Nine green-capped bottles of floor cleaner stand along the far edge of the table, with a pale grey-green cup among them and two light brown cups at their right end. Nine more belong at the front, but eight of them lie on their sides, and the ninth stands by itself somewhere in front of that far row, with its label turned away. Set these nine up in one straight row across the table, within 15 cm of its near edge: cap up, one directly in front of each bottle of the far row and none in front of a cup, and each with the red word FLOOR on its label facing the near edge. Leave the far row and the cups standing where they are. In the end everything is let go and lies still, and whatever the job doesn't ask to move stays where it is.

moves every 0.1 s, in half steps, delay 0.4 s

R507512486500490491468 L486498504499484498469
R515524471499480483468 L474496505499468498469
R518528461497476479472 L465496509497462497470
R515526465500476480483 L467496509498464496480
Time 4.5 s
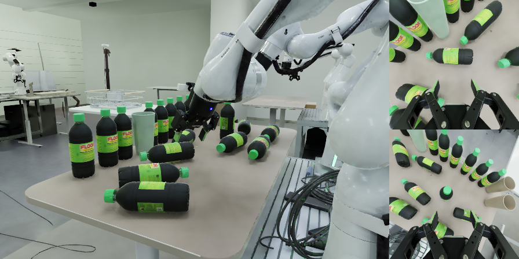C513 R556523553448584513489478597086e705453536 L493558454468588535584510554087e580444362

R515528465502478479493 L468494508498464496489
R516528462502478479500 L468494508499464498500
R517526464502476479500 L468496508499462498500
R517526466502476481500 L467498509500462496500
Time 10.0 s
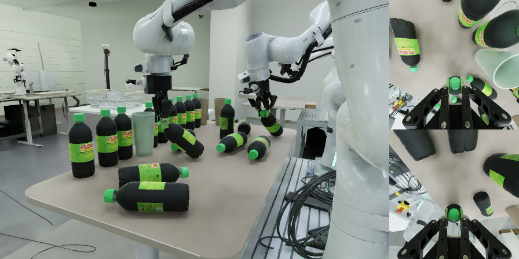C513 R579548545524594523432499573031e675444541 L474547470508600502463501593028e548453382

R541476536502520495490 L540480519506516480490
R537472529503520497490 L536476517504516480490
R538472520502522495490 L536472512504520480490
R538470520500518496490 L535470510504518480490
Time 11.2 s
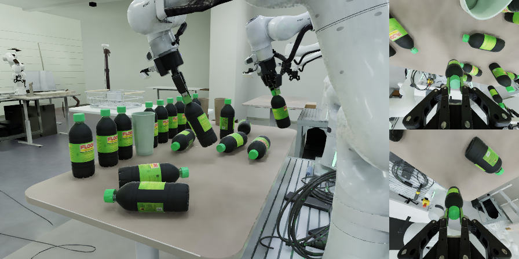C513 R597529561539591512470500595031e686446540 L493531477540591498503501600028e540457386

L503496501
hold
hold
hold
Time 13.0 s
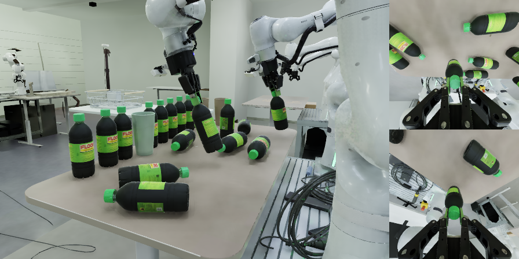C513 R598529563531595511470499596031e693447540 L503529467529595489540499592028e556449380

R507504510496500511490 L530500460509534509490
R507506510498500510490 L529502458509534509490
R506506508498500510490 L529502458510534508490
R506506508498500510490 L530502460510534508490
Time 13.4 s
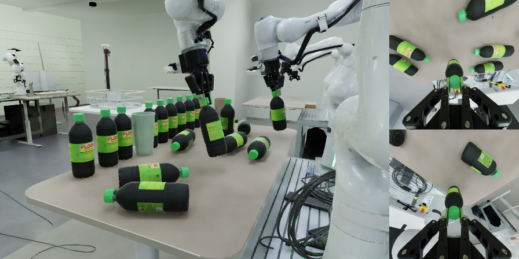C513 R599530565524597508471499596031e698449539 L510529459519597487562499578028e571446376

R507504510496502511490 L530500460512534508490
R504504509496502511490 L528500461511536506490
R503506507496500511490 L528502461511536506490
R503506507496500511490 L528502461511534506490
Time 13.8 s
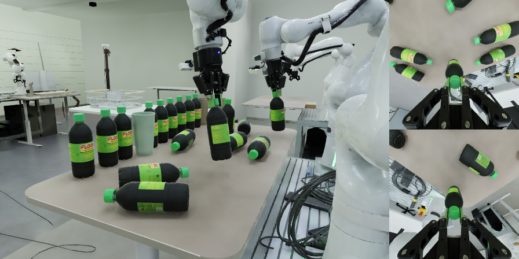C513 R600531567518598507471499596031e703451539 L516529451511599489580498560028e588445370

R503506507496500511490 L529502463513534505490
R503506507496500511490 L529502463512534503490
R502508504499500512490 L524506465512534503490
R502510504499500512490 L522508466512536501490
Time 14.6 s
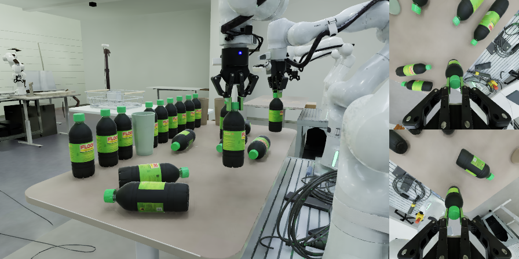C513 R601533570505600503472498596031e712456538 L529530437503600502599496511028e611451352

R497506499 L497516499503506501490
R497508499 L499520498503506501490
R497508499 L499518498503506501490
R498508501 L499512498504506500490
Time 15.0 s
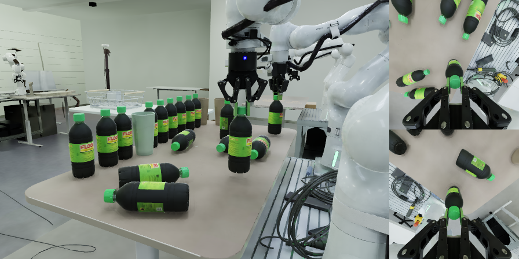C513 R602536571503600503473498596031e714457537 L532533433505600507600495495028e614453346

R496508502 L499512498504506500490
R496506502 L499514498503506501490
R496506502 L499510498
L497504499
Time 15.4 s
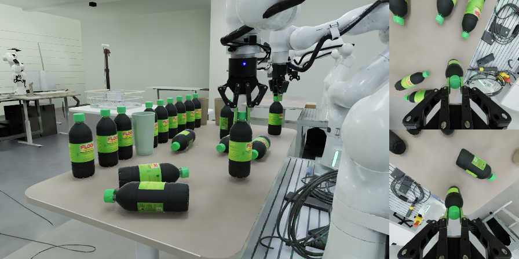C513 R602537571503600502473499596031e714457537 L532537433506600508599495490028e614453345

hold
hold
hold
hold
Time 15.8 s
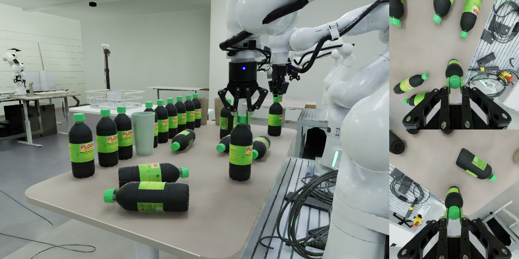C513 R602538571503600502473498596031e714457537 L532539433506600508599495488028e613453345

hold
hold
hold
hold
hold
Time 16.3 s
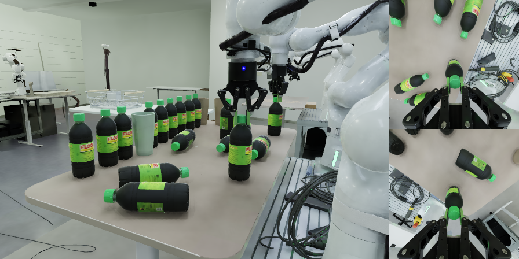C513 R602538571503600503473498596031e714457537 L532538433505599509599496488028e613453344

R501500497498500501526 L500500500500500500528
R501500497498500501526 L500500500500500500528
R501498497500498500526 L500498500500500500528
R502498499500498500517 L502500499500500500521
R502454499500500500507 L502474499500500500513
R502412499 L500444500
R504396498 L505450522500508500500
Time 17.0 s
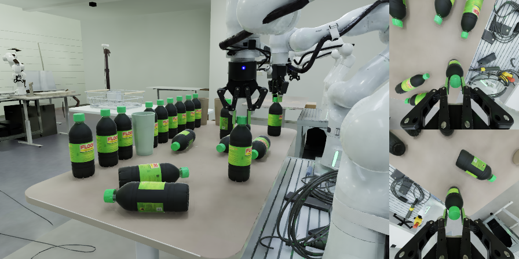C513 R601538571502600502473499596048e714458537 L532538433505599509599496488044e614454344

R503418497 L511482543498514501500
R502434499 L512506560498516501500
R499458498 L504500538500508500500
R501486497 L514514531500506500500
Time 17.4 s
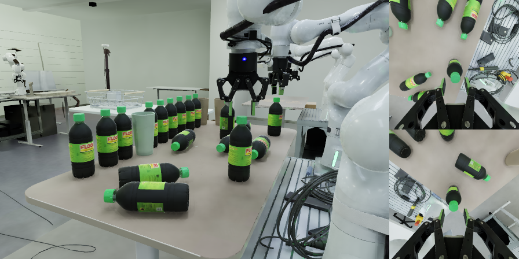C513 R602524571501600502473498596055e715458537 L532529434504599510599497485056e613453344

R499508498 L524536538500510500500
L531548554501512502500
L525548550501510502500
L527546545501510502500
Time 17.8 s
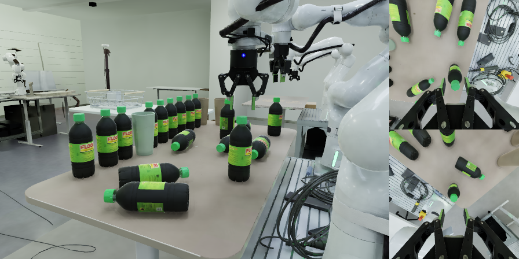C513 R602516571502600502473499596055e714458537 L535532443505600508597498476056e607450347

L530548546500510500500
L527550545500510500500
L525550541500510500500
L526546539501510502500
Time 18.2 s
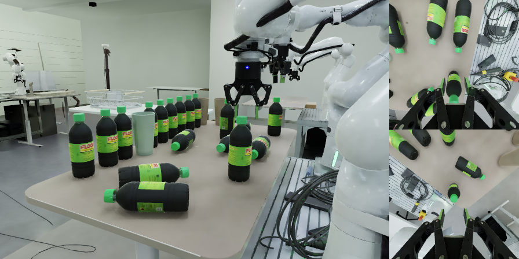C513 R602516571502600502473499596055e714457537 L542541453504600508595499468056e603448351

L516530526
L507528516502504499500
L505530511
L508534512500504500500
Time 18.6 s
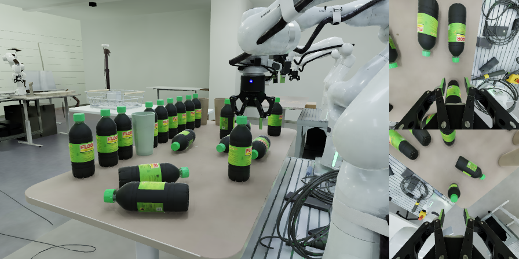C513 R602516571502600502473499596055e714457537 L547551461504600507592499462056e598446356

L508526512
L504518509501502502500
L503516507
L502518505500502500500
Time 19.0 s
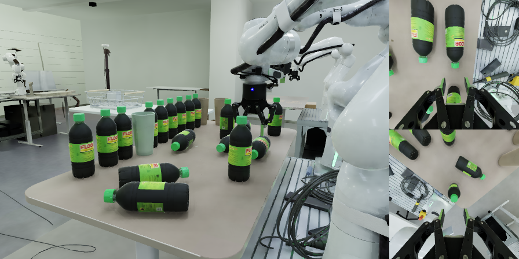C513 R602516571502600502473499596055e714457537 L548556463504600508591499459056e596445358

L502516505
L501516508500504500500
L503514507
L502508504
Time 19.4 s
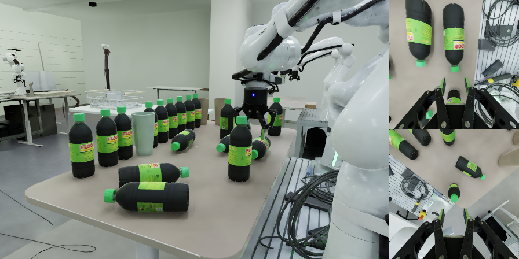C513 R602516571502600502473499596055e714457537 L549559464504600508591500458056e594445361

hold
hold
hold
L499532503
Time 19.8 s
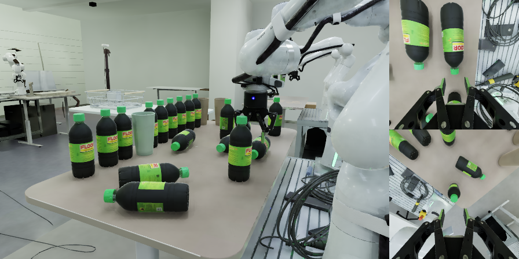C513 R602516571502600502473499596055e714457537 L549561465504600508590500457056e593445362

L500562504
L501566506
L499552507
L501544506
L502536504500500500460
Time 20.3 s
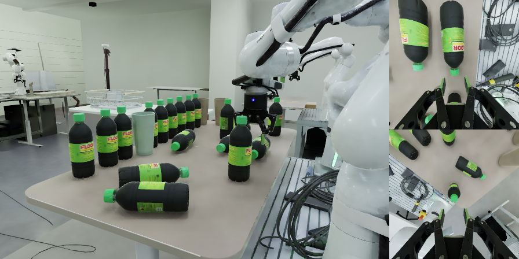C513 R602516571502600502473499596055e714457537 L550567465504600507590500457056e590445364

L499520503500500500460
L498500501501500502460
L502498499500500500460
L501500497500500500465
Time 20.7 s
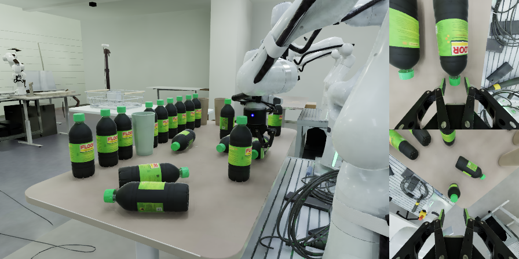C513 R602516571502600502473499596055e714457537 L550577466504600508590500457054e585444370

L499500498500500500469
L501472502500500500469
L501444508500500500469
L491418524500514500490
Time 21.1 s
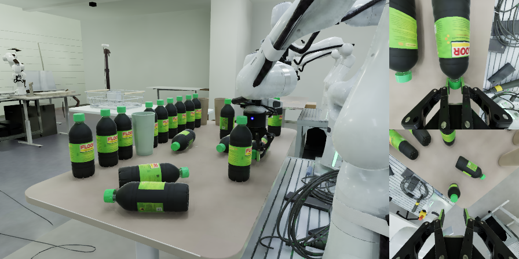C513 R602516571502600502473499596055e714457537 L550577466504600508590500457032e584444371

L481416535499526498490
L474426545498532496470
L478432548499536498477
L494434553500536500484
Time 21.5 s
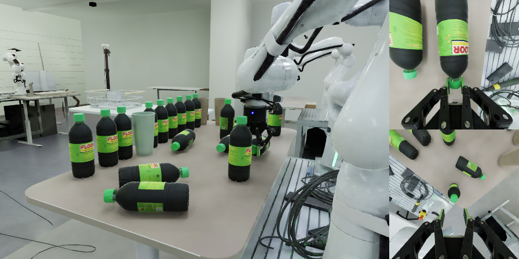C513 R602516571502600502473499596055e714457537 L549565470503600508587501451027e586444369

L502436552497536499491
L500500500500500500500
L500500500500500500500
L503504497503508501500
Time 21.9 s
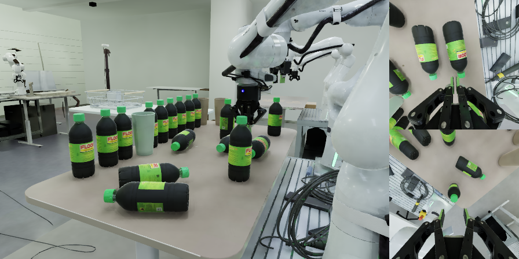C513 R602516571502600502473499596055e714457537 L546551480505600507571501430001e584444370

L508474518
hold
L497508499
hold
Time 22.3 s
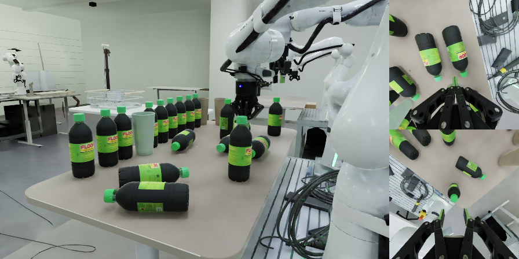C513 R602516571502600502473499596055e714457537 L546550481505600508569502428000e583444370

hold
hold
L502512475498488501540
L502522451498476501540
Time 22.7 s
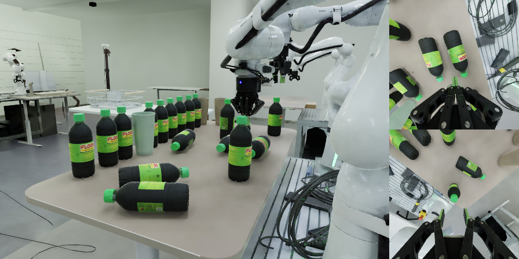C513 R602516571502600502473499596055e714457537 L546549481506600507569501428000e583444371

L503518459500484500540
L503512468502486499540
L501514473499482498536
L499520463498482501528
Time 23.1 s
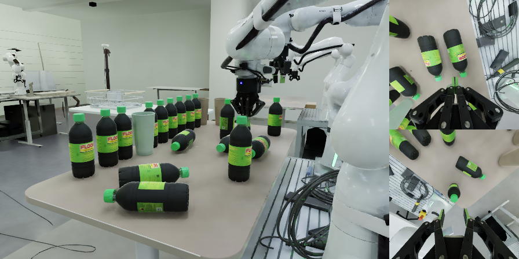C513 R602516571502600502473499596055e714457537 L546552476505600506575500434011e584444369

L501510478500490500519
L504512489500492500511
L502516495500492500500
L501520493500492500500
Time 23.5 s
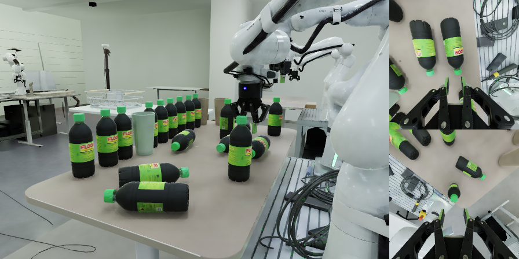C513 R602516571502600502473499596055e714457537 L546555470505600506582500443046e588444365

L499516494
L500514496500494500500
L500516496500494500500
L500516496500494500500
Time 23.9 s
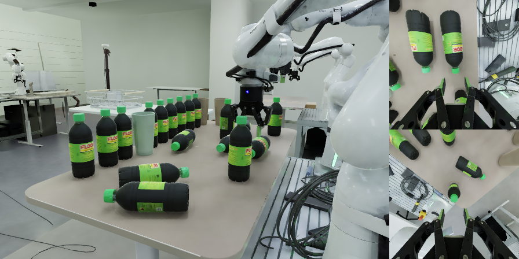C513 R602516571502600502473499596055e714457537 L547557468505600506585499447057e590444364

L499510498
L500504500
hold
hold
